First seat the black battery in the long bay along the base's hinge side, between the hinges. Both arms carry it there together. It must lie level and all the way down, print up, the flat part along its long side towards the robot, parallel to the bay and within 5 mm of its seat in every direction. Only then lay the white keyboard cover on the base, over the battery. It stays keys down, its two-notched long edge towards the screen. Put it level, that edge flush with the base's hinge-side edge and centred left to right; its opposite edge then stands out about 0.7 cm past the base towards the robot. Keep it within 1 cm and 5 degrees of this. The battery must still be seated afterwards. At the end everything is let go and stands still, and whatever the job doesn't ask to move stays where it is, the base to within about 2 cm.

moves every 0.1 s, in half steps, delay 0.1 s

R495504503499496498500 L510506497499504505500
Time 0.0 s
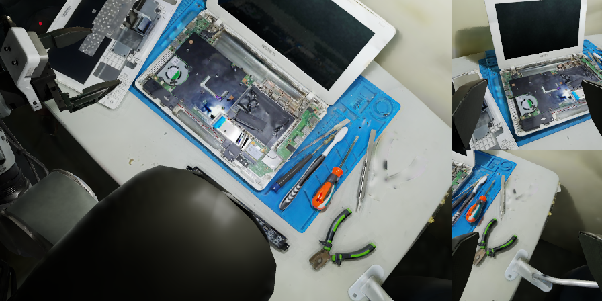C580 R562633218523559577596500472082e522631168 L455636305584526548550499413082e426645246

R487508505498492497500 L518512494498506508500
R478516510493486492500 L534520487496512516500
R470520513491480489500 L542526485496516521500e475480494
R463526517489476485494e465490479 L558534480494520529495e468474500
R460530519488472484494e460484475 L571538475492526530495
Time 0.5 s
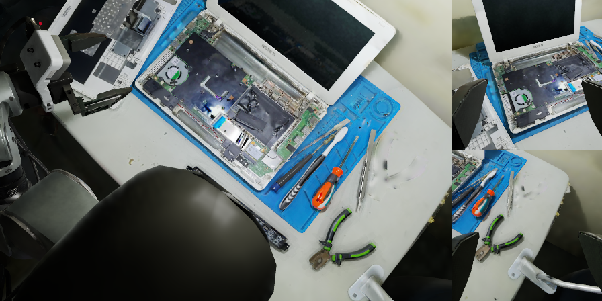C580 R558637219519562576598494480080e517631167 L461641303583539540542502409081e423643247

R447532529490464483492 L582540473491528533494
R443532533492460482495 L578548471491528536500
R442538532489460481494 L575552470492528537494
R444542528487460478500e475470477 L571554468490528538495
R443544526487460478495e485446467 L564554463491530540494
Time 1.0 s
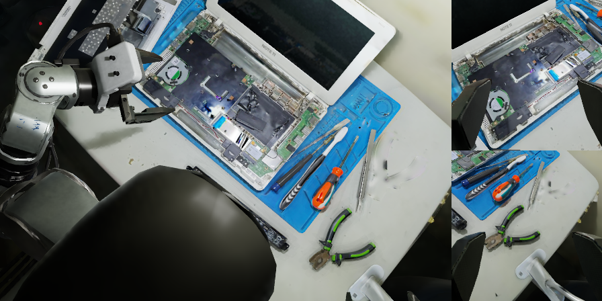C580 R546646225506567574598482508070e511627163 L479650297577561519519506402073e421639259

R442544527488460479500 L555558456494530541500
R442542532491460480495 L542560450496534541494
R442544532491460480500e540444486 L534560439496540541495
R443546529491460480500 L518554436503542540494
R442548527492460482500 L505554432506544538500
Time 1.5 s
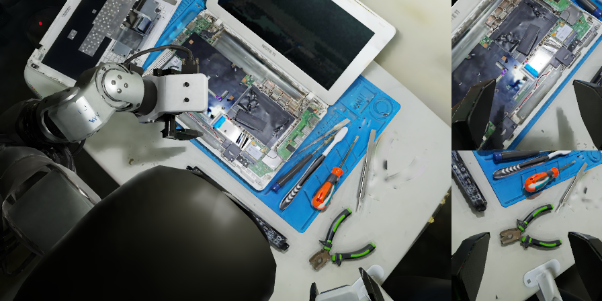C580 R535657229497576565588471538064e515616159 L489661288558582502491509401066e426632277

R444550523490462483495 L486550425509548534495
R443554522488462484495 L478544423511548531500
R446552515486468485495 L473538418508548525495
R448550510487470486500 L473538414504546523500
R455542506488474488500 L462540420501536525500
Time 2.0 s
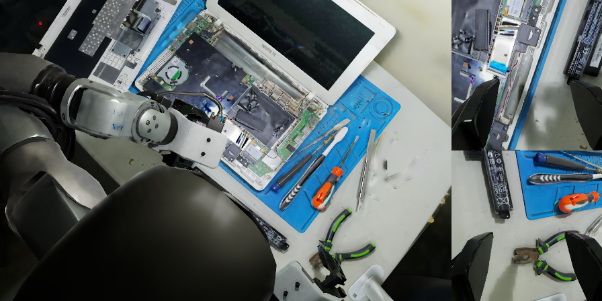C580 R526668234491581557570464561058e525617163 L487668278540592500454520413060e432617290

R461536504489476490500 L454544421497530527500
R469530499491482493500 L444542436496522528500
R474524499493486495500 L455528459499516519500e556474516
R483514498496492498500 L471514478499508510500e531478510
R489504502 L479508484497504506500
